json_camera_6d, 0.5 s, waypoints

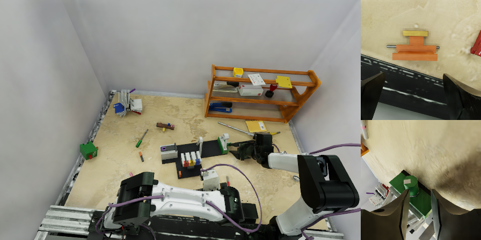R 269 143 899, -27 -6 96, 9 99 9, 32. L 103 329 668, -13 15 98, 97 -16 15, 88. Camera 819, 2 -62 -79
{"right": {"position": [0.269, 0.143, 0.899], "rotation": [0.960, -0.109, 0.259, 0.089, 0.992, 0.087], "gripper": 0.032}, "left": {"position": [0.103, 0.329, 0.668], "rotation": [-0.183, -0.975, 0.123, 0.975, -0.164, 0.153], "gripper": 0.088}}

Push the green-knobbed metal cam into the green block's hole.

{"right": {"position": [0.261, 0.141, 0.906], "rotation": [0.960, -0.099, 0.261, 0.087, 0.995, 0.055], "gripper": 0.005}, "left": {"position": [0.103, 0.329, 0.668], "rotation": [-0.182, -0.976, 0.123, 0.975, -0.163, 0.154], "gripper": 0.088}}
